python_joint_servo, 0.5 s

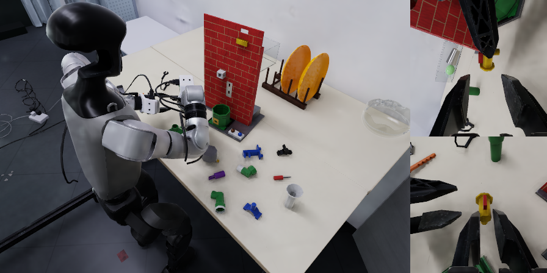R joints -62 -12 33 5 51 72 4, 298 107 70, 24 68 -69, 87 -47 -17, 13. L joints -33 80 -76 -46 -17 36 49, 267 137 73, 93 -25 -28, -35 -35 -87, 36. Camera -118 -534 683, 44 54 -72, 77 -64 0
right.servo_j([-1.076, -0.205, 0.585, 0.092, 0.888, 1.254, 0.068])
right.gripper.move(0.013)
left.servo_j([-0.583, 1.394, -1.329, -0.799, -0.288, 0.630, 0.861])
left.gripper.move(0.036)

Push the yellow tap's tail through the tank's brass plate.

right.servo_j([-1.078, -0.205, 0.585, 0.092, 0.885, 1.253, 0.071])
right.gripper.move(0.000)
left.servo_j([-0.625, 1.328, -1.308, -0.753, -0.324, 0.661, 0.831])
